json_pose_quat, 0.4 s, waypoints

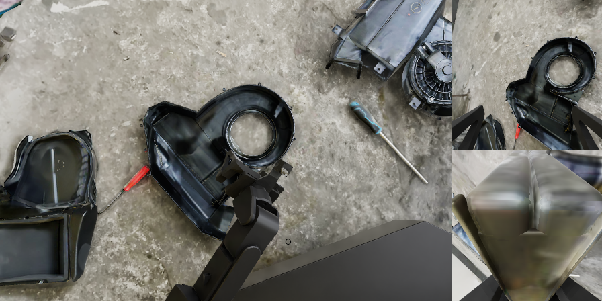R 269 -663 183, 57 11 -82, -80 28 -52, 31. L 450 118 335, 72 -14 -68, -62 -56 -54, 99. Camera 373 196 1465, 11 -4 -99, -34 -94 0
{"right": {"position": [0.269, -0.663, 0.183], "rotation": [0.270, -0.583, 0.754, -0.138], "gripper": 0.031}, "left": {"position": [0.450, 0.118, 0.335], "rotation": [0.127, -0.800, 0.449, -0.378], "gripper": 0.099}}

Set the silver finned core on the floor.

{"right": {"position": [0.260, -0.671, 0.130], "rotation": [0.264, -0.578, 0.761, -0.131], "gripper": 0.000}, "left": {"gripper": 0.100}}
